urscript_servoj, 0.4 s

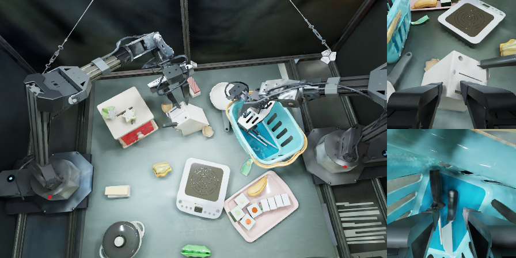R joints -28 0 37 -1 53 24, 134 -212 49, 0 -1 -100, 64 -77 1, 29. L joints 43 33 -17 -44 91 114, 197 35 137, -66 -30 -69, -40 92 -2, 22. Camera -202 22 878, 38 -2 -93, -9 -100 -2
servoj([-0.4924, -0.0043, 0.6442, -0.0213, 0.9291, 0.4202]) # right
rq_move(138) # right
servoj([0.7449, 0.5711, -0.3003, -0.7618, 1.5797, 1.9943]) # left
rq_move(168) # left

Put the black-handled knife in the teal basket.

servoj([-0.4821, -0.0945, 0.5743, -0.0370, 1.0407, 0.3896]) # right
rq_move(134) # right
servoj([0.7438, 0.5799, -0.2978, -0.7530, 1.5779, 1.9898]) # left
rq_move(173) # left
